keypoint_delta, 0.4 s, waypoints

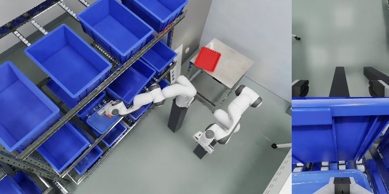R -458 1993 1003, -55 65 53, 70 1 72, 0. L 469 1812 531, -2 100 -1, -66 0 75, 78. Camera 2126, -1 87 49, 100 1 0

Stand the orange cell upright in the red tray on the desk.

R510501489470526430566525534
